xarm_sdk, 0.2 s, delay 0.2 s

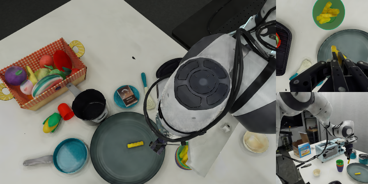R 600 58 179, -5 -5 -100, 98 19 -6, 9. Camera 764 124 756, -30 -34 -89, -76 65 1
arm.set_servo_cartesian([600.1, 58.1, 178.8, -176.6, 2.4, 101.1])
arm.set_gripper_position(83)

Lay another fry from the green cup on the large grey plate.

arm.set_servo_cartesian([655.3, 3.6, 136.1, -180.9, -12.8, 107.6])
arm.set_gripper_position(0)
